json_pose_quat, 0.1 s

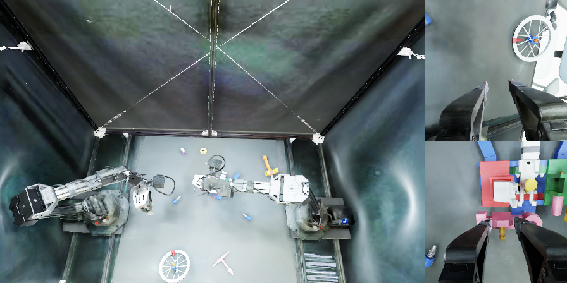R 125 -11 80, 26 -7 -96, -27 -96 0, 25. L -4 241 151, -48 -37 -79, -79 -21 58, 26. Camera -202 5 1269, 43 -2 -90, 2 -100 3
{"right": {"position": [0.125, -0.011, 0.080], "rotation": [0.017, 0.982, -0.133, 0.132], "gripper": 0.025}, "left": {"position": [-0.004, 0.241, 0.151], "rotation": [0.309, 0.771, -0.549, -0.093], "gripper": 0.026}}

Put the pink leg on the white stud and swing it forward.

{"right": {"position": [0.126, -0.012, 0.073], "rotation": [0.018, 0.982, -0.134, 0.133], "gripper": 0.000}, "left": {"rotation": [0.309, 0.772, -0.548, -0.093]}}
